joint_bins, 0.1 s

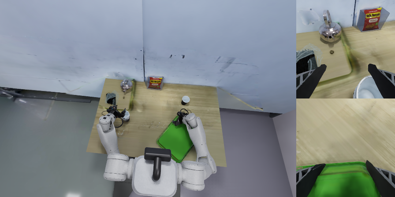R joints -79 -55 73 -95 -13 51 58, 446 -190 36, 32 35 -88, 74 -67 0, 82. L joints 94 -84 -118 -117 27 52 -63, 454 305 166, 76 -21 -61, -25 -97 3, 82. Camera 12 48 1319, 43 2 -90, 9 -100 2

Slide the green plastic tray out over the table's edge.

119 129 139 124 131 129 124 255 128 128 128 128 128 128 128 255
